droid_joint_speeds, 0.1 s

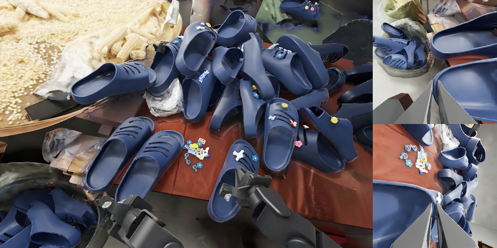R joints -35 35 54 -88 10 11 43, 555 -194 103, 85 5 -52, 52 -25 82, 8. L joints 23 9 -21 71 -6 72 -53, 499 166 46, 49 50 -72, 76 -65 7, 10. Camera 407 60 645, 50 -17 -85, -13 -98 12

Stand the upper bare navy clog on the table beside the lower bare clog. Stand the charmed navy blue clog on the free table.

[0.00, 0.01, 0.00, -0.02, -0.01, 0.00, 0.02, 1.00, 0.01, 0.01, 0.00, -0.01, 0.03, -0.01, 0.02, 1.00]
